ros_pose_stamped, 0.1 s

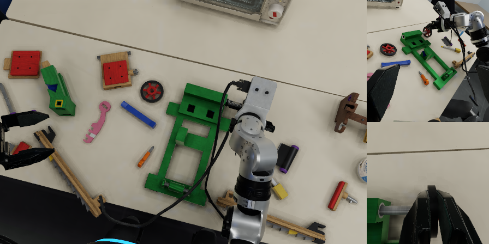R 424 -134 54, 72 -5 -69, -8 -100 -1, 8. L 223 226 217, 47 -85 -25, -71 -53 46, 82. Camera 143 -40 808, 25 6 -97, 23 -97 0
right_pose: {position: {x: 0.4240, y: -0.1341, z: 0.0542}, orientation: {x: 0.920, y: -0.040, z: 0.391, w: 0.010}}
right_gripper: {position: 0.0079}
left_pose: {position: {x: 0.2231, y: 0.2256, z: 0.2166}, orientation: {x: 0.759, y: -0.222, z: 0.437, w: 0.429}}
left_gripper: {position: 0.0817}

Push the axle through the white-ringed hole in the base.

right_pose: {position: {x: 0.4250, y: -0.1235, z: 0.0552}, orientation: {x: 0.920, y: -0.037, z: 0.391, w: 0.003}}
right_gripper: {position: 0.0000}
left_pose: {position: {x: 0.2231, y: 0.2257, z: 0.2166}, orientation: {x: 0.759, y: -0.223, z: 0.436, w: 0.429}}
left_gripper: {position: 0.0818}
